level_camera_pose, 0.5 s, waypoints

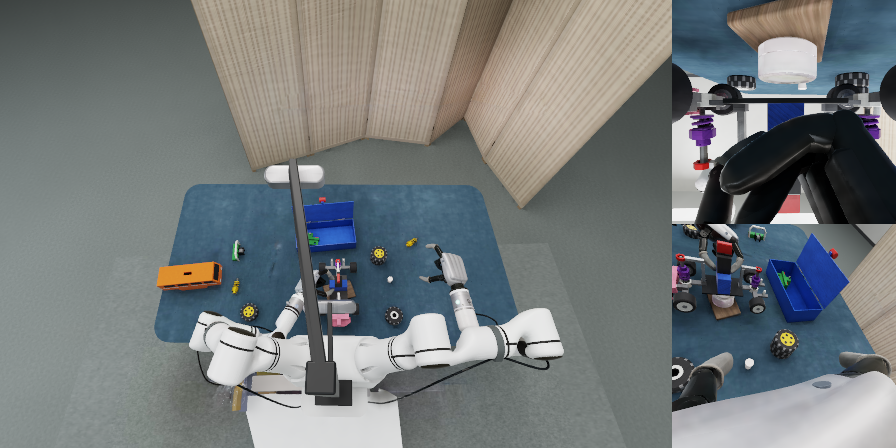R 301 1044 413, -72 55 41, 25 -34 91, 98, tips -5 66 147, -11 154 152, -14 79 81, -30 80 71, -46 83 61. L -27 1188 381, 95 33 2, -2 1 100, 30, tips 0 90 124, 20 119 148, 18 80 81, 34 81 71, 54 79 71. Camera 1288, -1 88 48, 100 1 0
R575761353428555541525466591098t500500500i500500500m500500500r500500500l500500500 L493797345595533502498501600030t500500500i500500500m500500500r500500500l500500500

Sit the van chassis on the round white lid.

L494800346595532502498500600000
